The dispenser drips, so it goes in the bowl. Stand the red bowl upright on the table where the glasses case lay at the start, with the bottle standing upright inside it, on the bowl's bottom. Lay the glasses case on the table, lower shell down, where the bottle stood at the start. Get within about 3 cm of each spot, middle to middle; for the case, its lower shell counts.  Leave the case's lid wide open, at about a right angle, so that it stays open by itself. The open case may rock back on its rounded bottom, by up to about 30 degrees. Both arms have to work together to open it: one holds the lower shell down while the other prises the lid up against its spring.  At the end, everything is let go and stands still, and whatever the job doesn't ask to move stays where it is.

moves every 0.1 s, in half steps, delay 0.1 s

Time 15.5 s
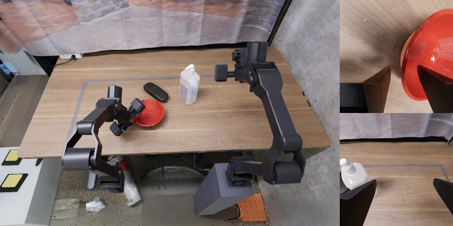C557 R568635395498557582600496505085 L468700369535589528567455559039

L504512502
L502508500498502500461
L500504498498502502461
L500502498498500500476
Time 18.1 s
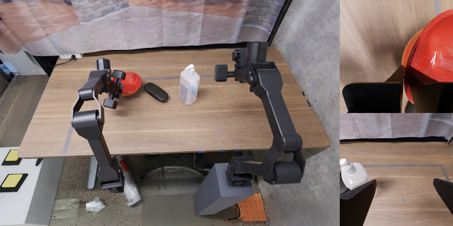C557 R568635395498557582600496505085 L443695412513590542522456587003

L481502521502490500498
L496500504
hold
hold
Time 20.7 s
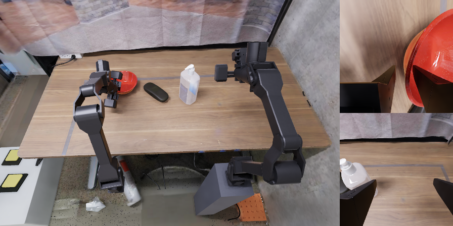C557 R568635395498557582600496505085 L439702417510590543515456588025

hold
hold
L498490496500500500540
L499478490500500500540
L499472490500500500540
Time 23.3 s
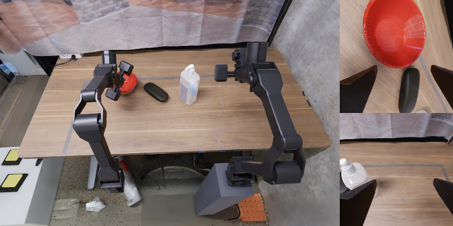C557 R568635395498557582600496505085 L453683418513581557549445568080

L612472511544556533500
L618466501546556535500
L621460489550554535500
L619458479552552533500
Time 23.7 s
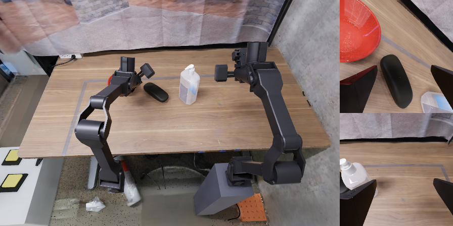C557 R568635395498557582600496505085 L476678419523565573580445524080

L618454467552550531500
L611452454552546531500
L603452446553540527500
L594454439553536525500
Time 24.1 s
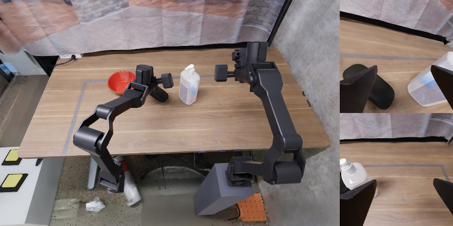C557 R568635395498557582600496505085 L498669413538542582590464477080

L580456437549532521500
L566462438543526517500
L551468443537520512500
L539472452529514510500
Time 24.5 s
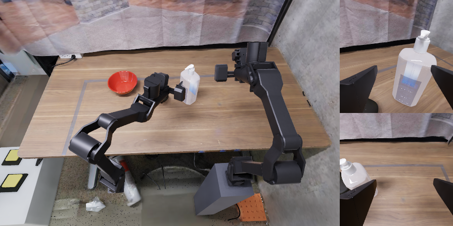C557 R568635395498557582600496505085 L514660401552521583585488449080

L528480462522510507500
L515488477514506505500
L507496490506504502500
hold
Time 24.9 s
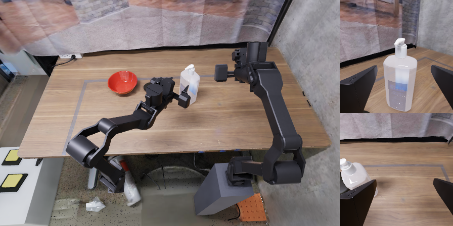C557 R568635395498557582600496505085 L518656395557512582582498443080

hold
hold
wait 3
L505498510
L515500519
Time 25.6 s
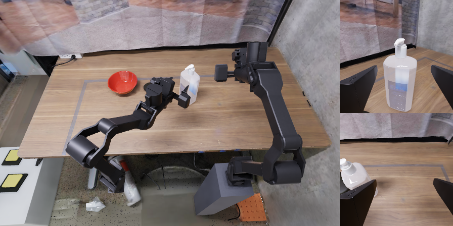C557 R568635395498557582600496505085 L519656396557511581582499443080

L517500523
L517504523
L517502525
L519502525
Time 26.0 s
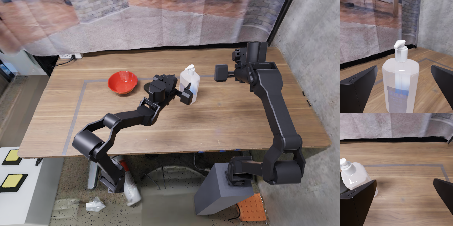C557 R568635395498557582600496505085 L522657400557512581582499443080

L519502523
L517502523
L517506523
L517504525
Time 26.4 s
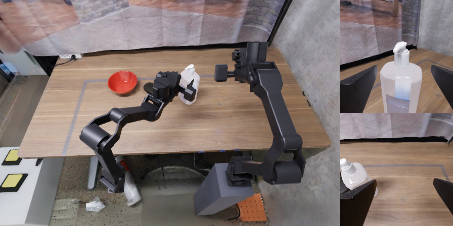C557 R568635395498557582600496505085 L525657405557511581582499443080

L519504525
L517500523
L515502525
L517504523
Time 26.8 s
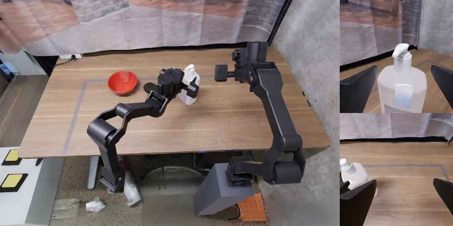C557 R568635395498557582600496505085 L529658410557512581582499443080

L517504525
L517502525
L517504525500500500476
L517506523500500500476
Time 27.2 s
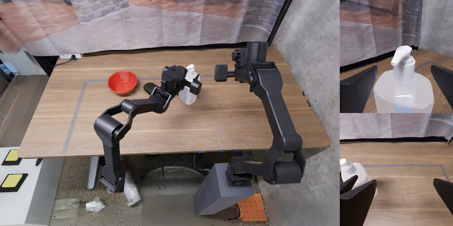C557 R568635395498557582600496505085 L532658415557512581582499443073

L513502519500500500489
L509502513500500500510
L504502506500500500460
L500502502500500500460
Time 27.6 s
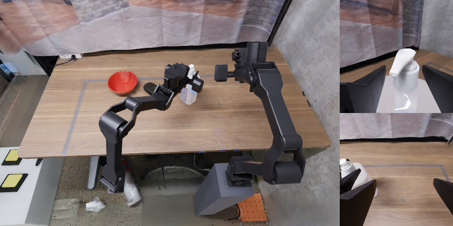C557 R568635395498557582600496505085 L534659418557512581582499443047

L500500500500500500470
L502502500500500500485
L502500500500500500485
L502502500500500500485
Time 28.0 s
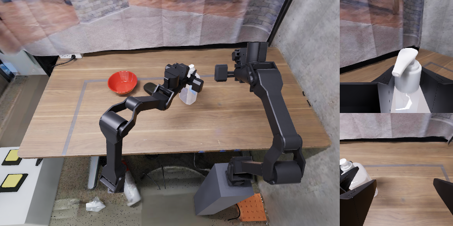C557 R568635395498557582600496505085 L534659418557511581582499443025

L500494500
L500488500
L500482500
L500474500
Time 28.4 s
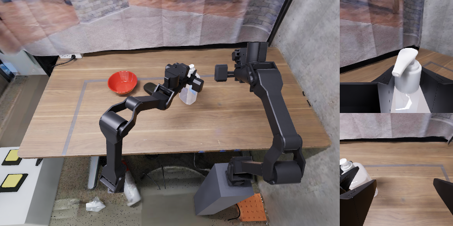C557 R568635395498557582600496505085 L534659418557513581582499443025

L500468500
L500464500
L498458500
L498454500506498496490
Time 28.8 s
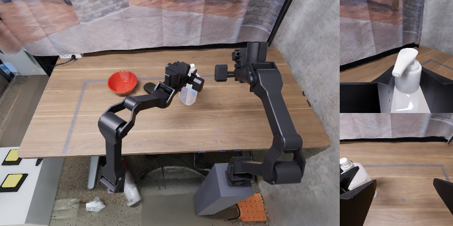C557 R568635395498557582600496505085 L534658418557516581582499443025

L498452500506500494490
L498456500506500496490
L498456498504500496490
L496456500504498496490
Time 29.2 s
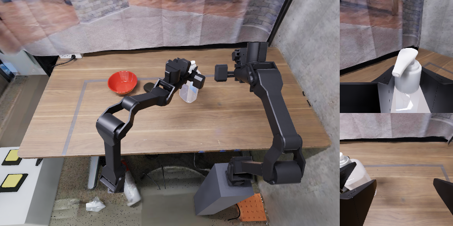C557 R568635395498557582600496505085 L535653418557515581582499442025

L498464500504500496490
L498470500506500496490
L498480500
L500482498
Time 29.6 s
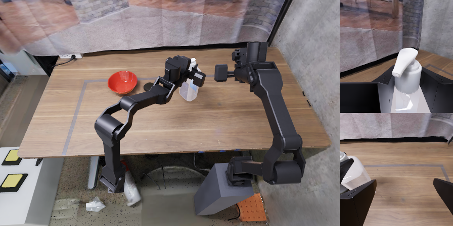C557 R568635395498557582600496505085 L535650418557514581582499443025

L498480500
L498480500
L498484500
L500490498
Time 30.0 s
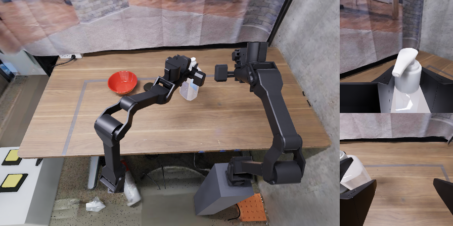C557 R568635395498557582600496505085 L535649418557513581582499443025

hold
hold
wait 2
L481498513500496500490
L429492542500484500490
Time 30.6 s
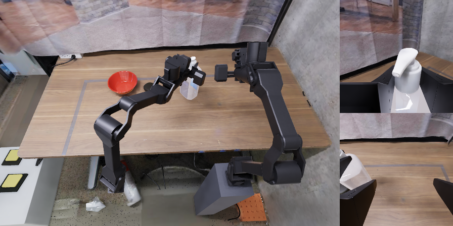C557 R568635395498557582600496505085 L534648418557512581582499443025

L359484576500468500490
L292474596500452500490
L248470592500444500490
L228470568500442500490
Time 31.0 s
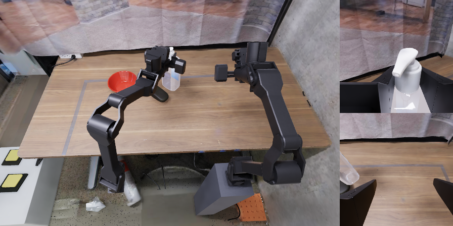C557 R568635395498557582600496505085 L503644434536512593593499464025

L231472540500444500490
L257474514500450500490
L308480497500460500490
L384486491500476500490
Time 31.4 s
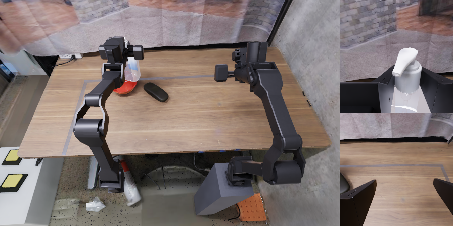C557 R568635395498557582600496505085 L449639442498512599600499502025

L456492495500492500490
L496498500
hold
hold
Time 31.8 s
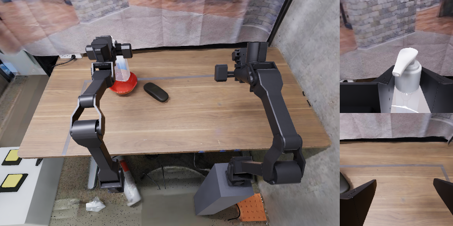C557 R568635395498557582600496505085 L439638441492512599600499508025

hold
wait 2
L500512502
L500522502
L500530502
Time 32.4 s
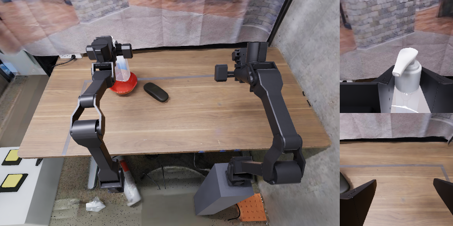C557 R568635395498557582600496505085 L439638441492512599600499508025

L500530502
L500528502
L500526502
L500528500
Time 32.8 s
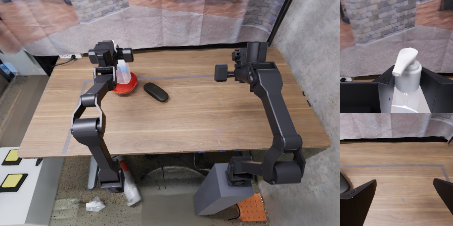C557 R568635395498557582600496505085 L439644441492512599600499508025

L502530500
L502530500
L500528502
L500526500
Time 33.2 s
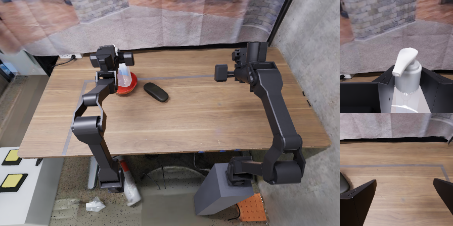C557 R568635395498557582600496505085 L439650441492512599600499508025

L500528500
L500528500
L500530500498500500490
L500524500
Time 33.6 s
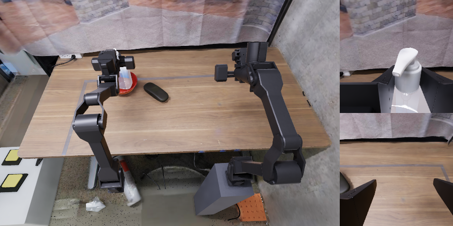C557 R568635395498557582600496505085 L439655441492512599600499508025

L500524500
L500518500
L500516500
L500512500498500500526
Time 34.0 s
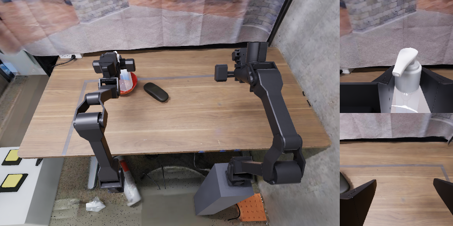C557 R568635395498557582600496505085 L439658441492512599600499508025

L500510500498500500526
L500506500498500500521
L500516500
L500518500
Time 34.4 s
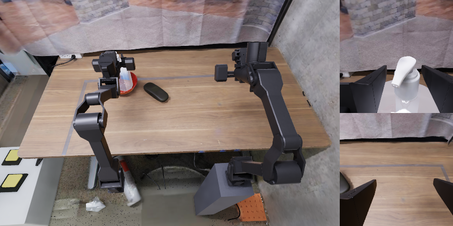C557 R568635395498557582600496505085 L439655441492509599600499508051

L500518500
L500514500
L502508500
L501504488500500500537
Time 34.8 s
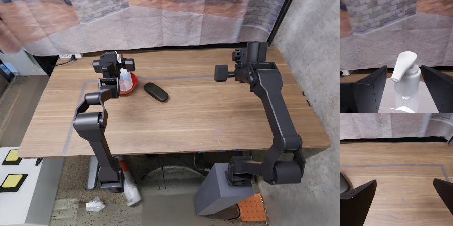C557 R568635395498557582600496505085 L439657441492511599600499508050

L501502478500500500537
L502498474500500500523
L502494474
L502492472
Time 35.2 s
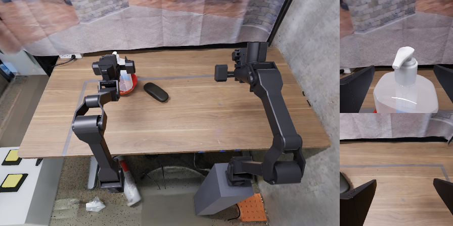C557 R568635395498557582600496505085 L440657437492511599600499508087

L504494474
L503496484
L501494486
L501494484
